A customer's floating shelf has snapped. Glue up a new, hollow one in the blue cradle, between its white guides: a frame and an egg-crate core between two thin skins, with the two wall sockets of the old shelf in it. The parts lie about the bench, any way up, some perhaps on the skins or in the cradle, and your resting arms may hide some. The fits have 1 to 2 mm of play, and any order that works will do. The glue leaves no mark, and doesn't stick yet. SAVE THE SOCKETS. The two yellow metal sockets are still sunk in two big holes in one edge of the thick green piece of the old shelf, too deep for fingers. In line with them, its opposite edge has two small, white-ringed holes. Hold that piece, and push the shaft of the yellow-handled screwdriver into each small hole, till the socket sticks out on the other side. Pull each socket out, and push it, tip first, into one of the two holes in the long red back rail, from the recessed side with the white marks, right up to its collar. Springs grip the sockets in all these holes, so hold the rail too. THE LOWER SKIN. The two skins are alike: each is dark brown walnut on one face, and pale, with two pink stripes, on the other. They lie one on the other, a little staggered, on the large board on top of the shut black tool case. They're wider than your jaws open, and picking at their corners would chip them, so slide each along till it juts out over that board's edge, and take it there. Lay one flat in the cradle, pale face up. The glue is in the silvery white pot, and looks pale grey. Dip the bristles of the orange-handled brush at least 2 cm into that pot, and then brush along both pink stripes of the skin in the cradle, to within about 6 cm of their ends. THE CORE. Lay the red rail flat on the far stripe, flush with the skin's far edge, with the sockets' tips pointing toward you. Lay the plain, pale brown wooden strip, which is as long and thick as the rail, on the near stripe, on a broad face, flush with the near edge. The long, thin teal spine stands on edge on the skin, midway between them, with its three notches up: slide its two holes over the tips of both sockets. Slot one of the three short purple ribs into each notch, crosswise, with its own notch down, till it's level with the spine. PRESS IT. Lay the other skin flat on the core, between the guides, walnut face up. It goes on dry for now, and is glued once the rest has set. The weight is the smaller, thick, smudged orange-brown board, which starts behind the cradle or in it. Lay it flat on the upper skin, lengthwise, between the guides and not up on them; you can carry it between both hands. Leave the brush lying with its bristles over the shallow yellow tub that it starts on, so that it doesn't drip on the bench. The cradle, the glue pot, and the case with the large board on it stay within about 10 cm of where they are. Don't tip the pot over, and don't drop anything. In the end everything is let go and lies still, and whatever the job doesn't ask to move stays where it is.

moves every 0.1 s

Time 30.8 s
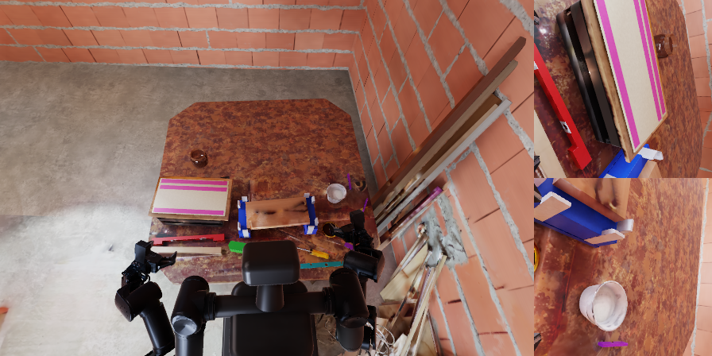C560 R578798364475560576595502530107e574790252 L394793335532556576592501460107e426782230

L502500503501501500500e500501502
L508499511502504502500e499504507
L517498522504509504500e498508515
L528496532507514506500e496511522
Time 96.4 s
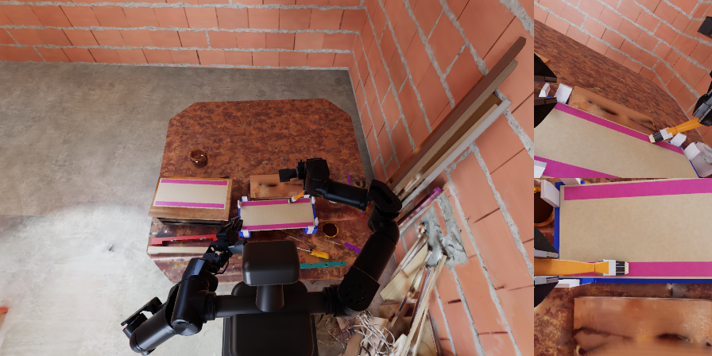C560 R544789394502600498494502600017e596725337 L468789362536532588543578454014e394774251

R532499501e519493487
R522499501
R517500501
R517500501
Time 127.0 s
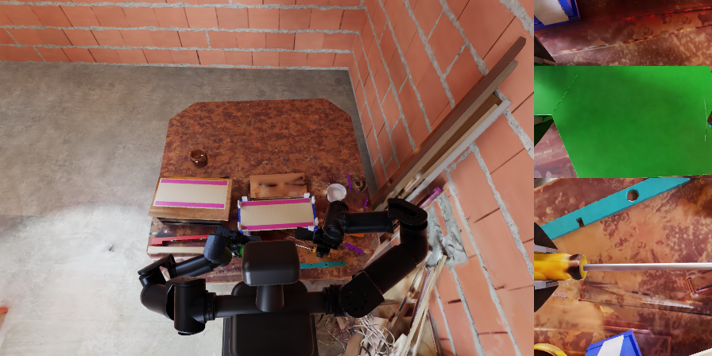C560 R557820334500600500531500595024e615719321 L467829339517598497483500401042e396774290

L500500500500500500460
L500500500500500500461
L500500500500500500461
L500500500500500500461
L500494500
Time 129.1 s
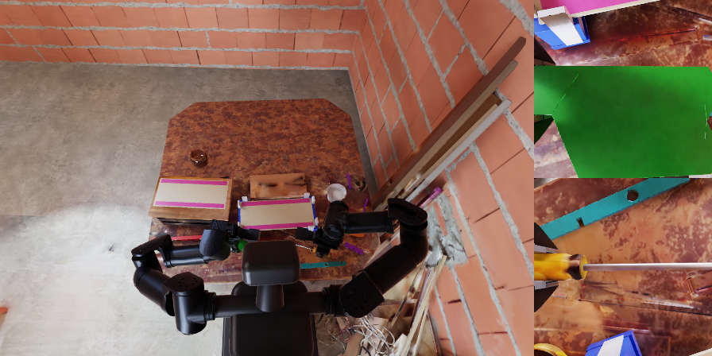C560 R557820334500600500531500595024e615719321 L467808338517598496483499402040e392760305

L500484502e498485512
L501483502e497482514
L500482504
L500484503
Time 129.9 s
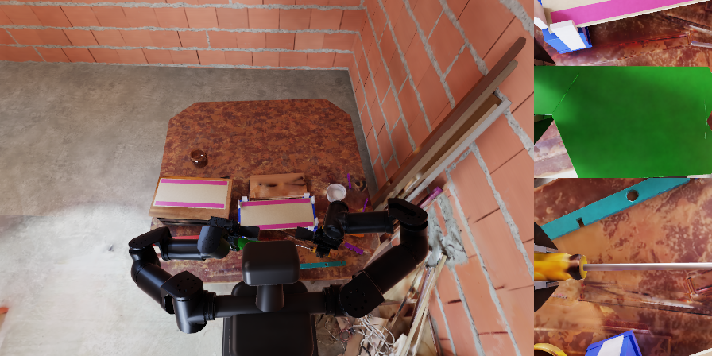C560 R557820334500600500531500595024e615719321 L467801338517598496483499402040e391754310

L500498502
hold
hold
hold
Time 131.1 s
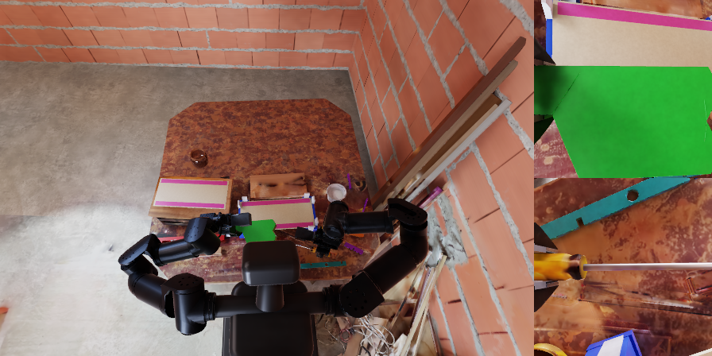C560 R557820334500600500531500595024e615719321 L467794356538590522508520402040e387757300

L487482531510486489490e490504478
L484482528510487490490e490502479
L484484523509488492490e491501481
L486487517507491494490e494500486
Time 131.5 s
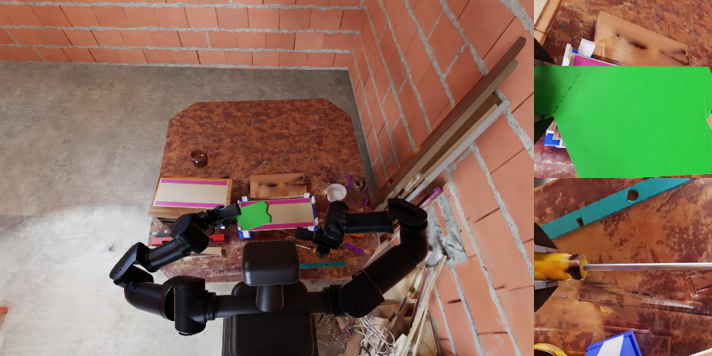C560 R557820334500600500531500595024e615719321 L461787366543580541528531409040e384758293

L491492510504495497490e496500491
L496497504e499500497
hold
hold
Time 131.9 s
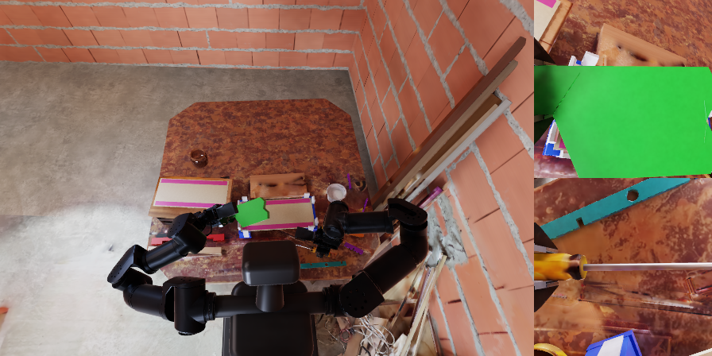C560 R557820334500600500531500595024e615719321 L459786368543579544531533411040e383758291

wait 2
R495502496499501502490e500502500
R482505488496503507490e501507499
R465508475491505513490e502514497
R450508465487507519490e502520495
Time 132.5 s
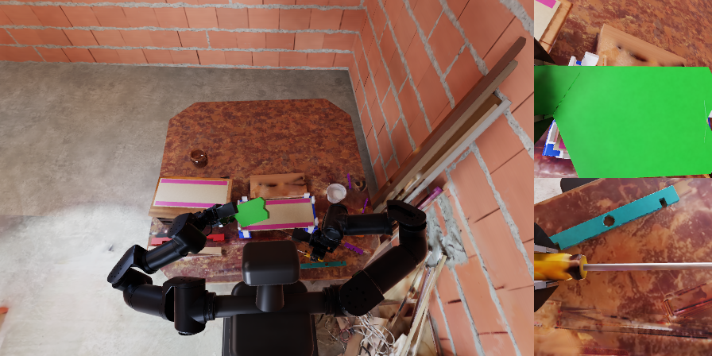C560 R546822327486599491535513593024e615723320 L459786368543579544532533411040e383758291

R439505459485510523490e503525493
R432498458483513526490e504528490
R429490461481515529490e504529487
R432481468481517529490e505529484
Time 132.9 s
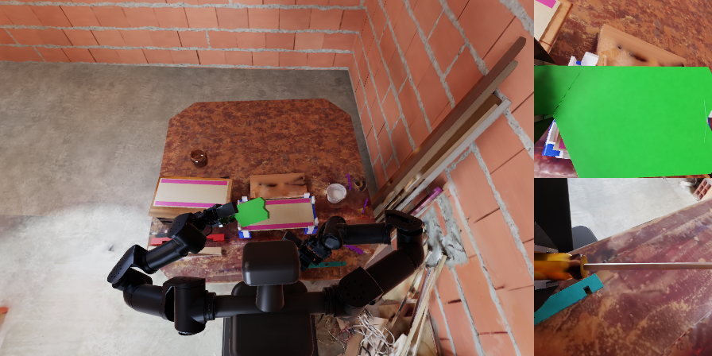C560 R521819313451584476539545580024e616732317 L459786368543579544531533411040e383758291

R439475476482518528490e504528482
R447471486484518526490e504526481
R458472495485518523490e504523480
R468474502487517520490e503519481
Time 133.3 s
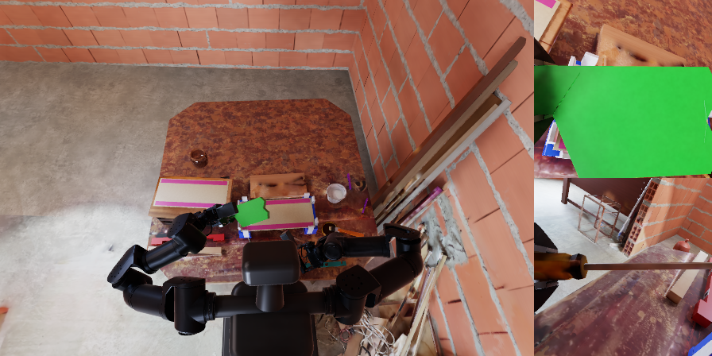C560 R496805308416549478532579553024e618742310 L459786368543579544531533411040e383758291

R479479506490515516490e503515483
R487485506493512512490e503510487
R494492503495507507490e502506491
R499498500497503502490e501503496
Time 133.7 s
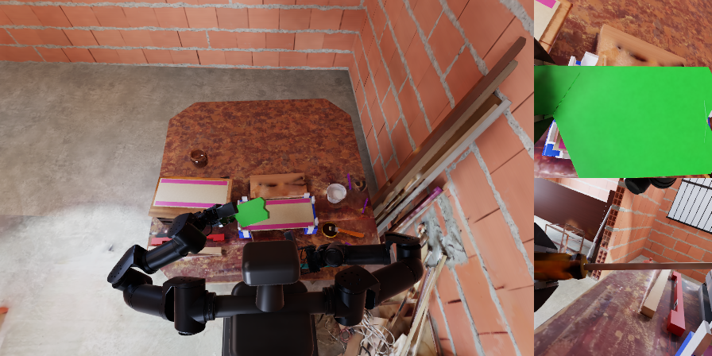C560 R491800310407535486527587541024e619746305 L459786368543579544531533411040e383758291

hold
hold
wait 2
R499499504
R498498507
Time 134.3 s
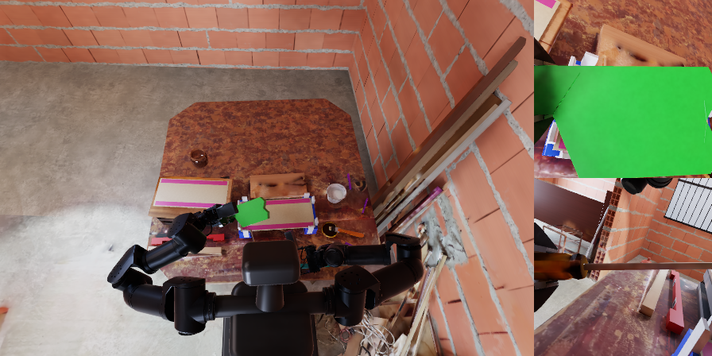C560 R491800310407534487527588540024e619746305 L459786368543579544531533411040e383758291

R498498509
R498498508
R499499506
R499499506
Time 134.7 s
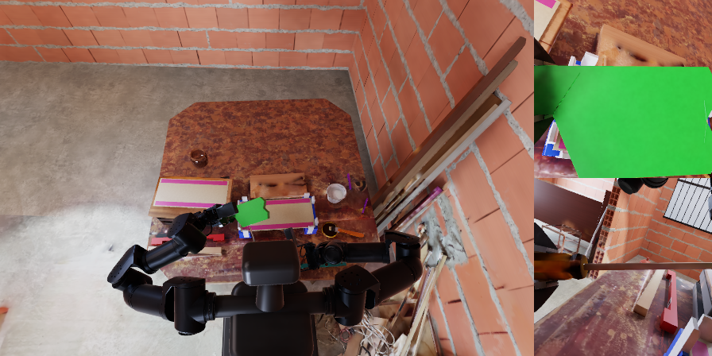C560 R490799313407535487527588540024e619746307 L459786368543579544531533411040e383758291

R498499506
R498499504
R499499504
R499499505
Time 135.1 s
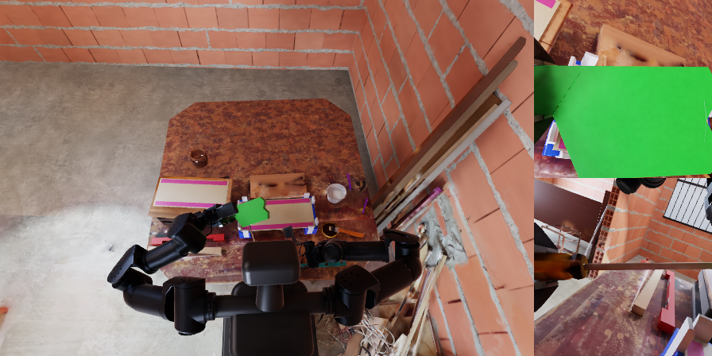C560 R490798314407534487527588540024e618746307 L459786368543579544531533411040e383758291

R499499505
R499500502
hold
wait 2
R498499506
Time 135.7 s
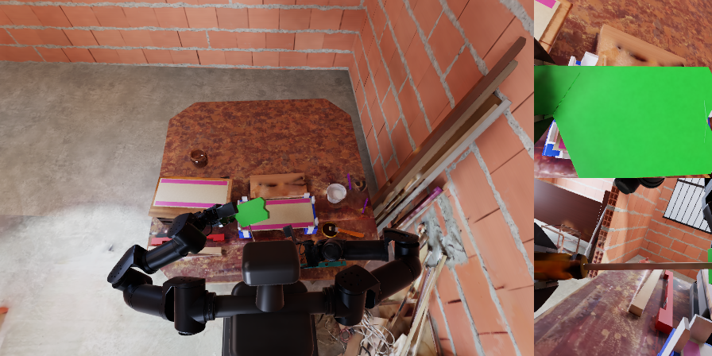C560 R489798315407535487527588540024e618746308 L459786368543579544531533411040e383758291

R497497511
R496495513
R496495514
R496495515
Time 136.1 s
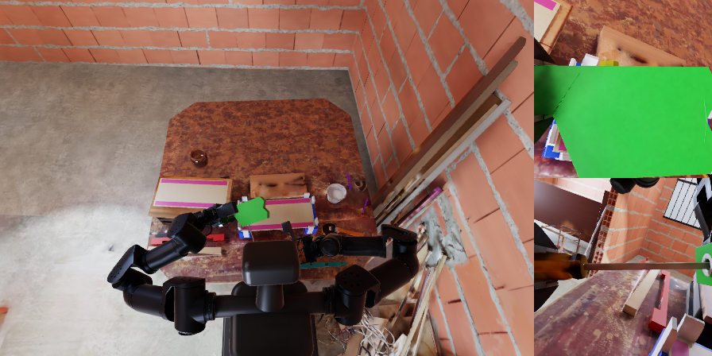C560 R488797319407535486527588540024e616746311 L459786368543578545532534411040e383758291

R496494515
R496494516
R496495516
R500499503
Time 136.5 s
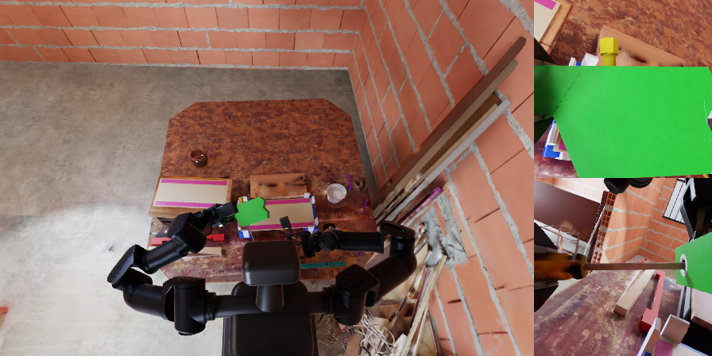C560 R486795323407535486527588540024e615746313 L459786368543579545532533411040e383758291

R504504490
R507507480
R508509475 L499499502
R507508476 L499499502
